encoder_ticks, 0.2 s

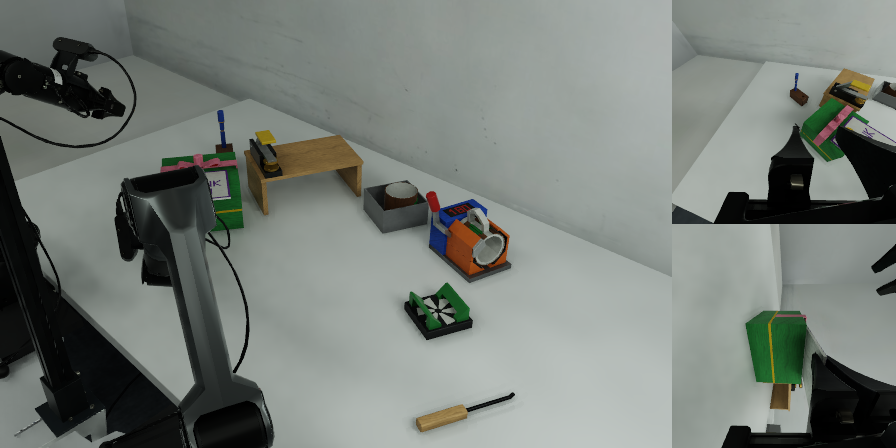R joints 67 125 -61 20 -58 -100, 258 191 117, 62 78 -5, 3 4 100, 4. L joints 12 43 -42 4 37 -4, 248 360 258, 79 22 -57, 25 -97 -3, 49. Camera -274 -748 738, 60 59 -54, 70 -71 -1
2815,3475,1355,2281,1384,908,4,2189,2535,1575,2096,2470,1999,49

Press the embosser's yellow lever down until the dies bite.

2807,3484,1338,2278,1407,906,0,2189,2535,1575,2096,2470,1999,50
